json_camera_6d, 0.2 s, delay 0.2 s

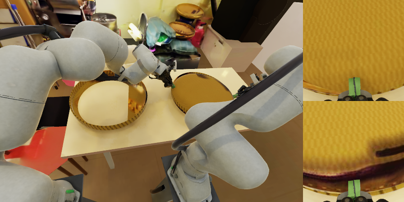R 551 -30 927, -82 29 50, 12 -76 64, 0. L 145 -96 917, 66 54 52, -11 76 -64, 0. Camera 713, 11 -63 -77
{"right": {"position": [0.551, -0.030, 0.927], "rotation": [-0.564, -0.582, -0.586, 0.119, -0.760, 0.639], "gripper": 0.000}, "left": {"position": [0.145, -0.096, 0.917], "rotation": [0.741, -0.364, -0.564, -0.115, 0.759, -0.641], "gripper": 0.000}}

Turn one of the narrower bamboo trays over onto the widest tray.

{"right": {"position": [0.551, -0.030, 0.923], "rotation": [-0.571, -0.580, -0.581, 0.113, -0.757, 0.644], "gripper": 0.000}, "left": {"position": [0.144, -0.097, 0.918], "rotation": [0.743, -0.360, -0.564, -0.116, 0.760, -0.639], "gripper": 0.000}}
